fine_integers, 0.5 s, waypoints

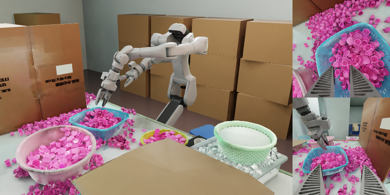R 365 -262 260, 95 -1 -32, -1 -100 -1, 119. L 647 -142 212, 41 -21 -89, -90 9 -43, 45. Camera 1677 1212 867, -69 -63 -34, -67 74 0
36507,-26248,26046,25545,-229,18283,11909,64666,-14230,21230,-18961,21867,-6496,4535

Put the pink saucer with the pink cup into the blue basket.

done
